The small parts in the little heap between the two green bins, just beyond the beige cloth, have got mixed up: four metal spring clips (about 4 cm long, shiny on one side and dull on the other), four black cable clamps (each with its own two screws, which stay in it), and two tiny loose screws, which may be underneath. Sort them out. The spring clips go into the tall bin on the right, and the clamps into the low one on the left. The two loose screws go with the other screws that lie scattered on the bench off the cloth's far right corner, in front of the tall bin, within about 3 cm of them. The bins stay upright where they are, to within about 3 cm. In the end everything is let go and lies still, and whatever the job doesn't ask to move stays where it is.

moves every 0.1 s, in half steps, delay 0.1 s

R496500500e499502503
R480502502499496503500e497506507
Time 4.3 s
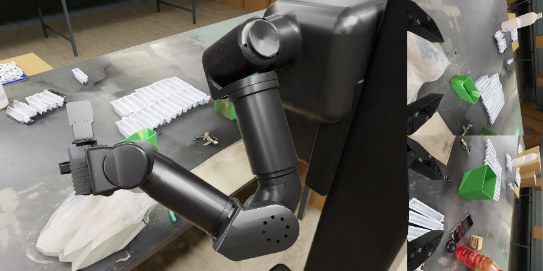C535 R605636549430558541551500586103e646614440 L432635413478559577596500528104e527615349

R456502505500492507500e491512517
R437502507500488512500e487516524
R416500508501484513500e484520533
R395498507502480515500e480524540
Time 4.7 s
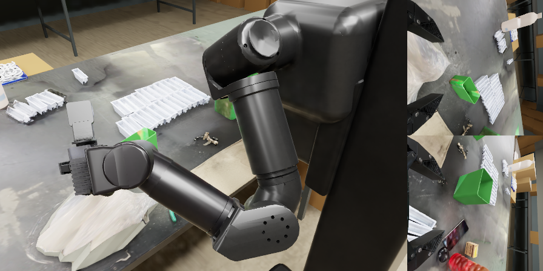C535 R596636550425554537545502589103e644616443 L432635413478559577596500528104e527615349

R377494504501476518500e473526549
R363490498501472518500e468528556
R350482491504468519500e465526563
R340476481504464519500e462524569
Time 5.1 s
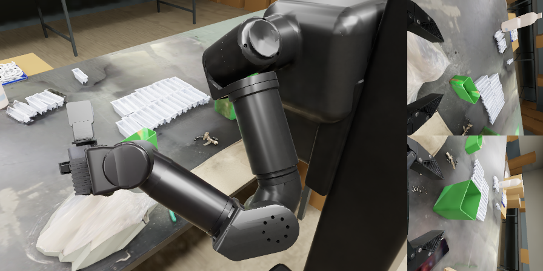C535 R571635550413544523529506596103e639621453 L432635413478559577596500528104e527615349

R335472470503460517500e458522574
R334466459506458515500e456518578
R334464448507456512500e452512580
R339466433508456509500e450506581
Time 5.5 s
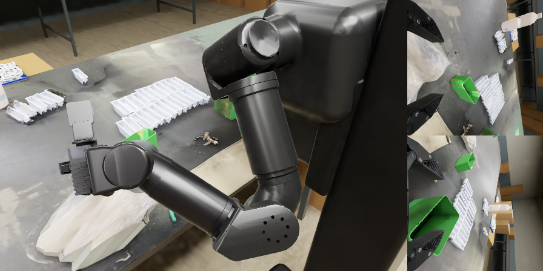C535 R538629544406534499500504600103e631625467 L432635413478559577596500528104e527615349

R347466419511454507500e450500581
R358474410513452502500e449494582
R374482405515452498500e447488583
R391492400518454494500e450482581
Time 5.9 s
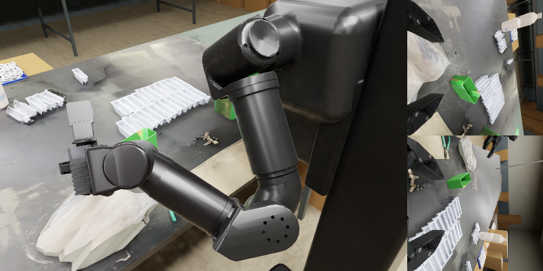C535 R508624527410532471468497595103e621625483 L432635413478559577596500528104e527615349

R409506398520456490500e455476576
R427520401521456488500e456470575
R445534412521458485500e459466571
R464548424525462483500e461462567
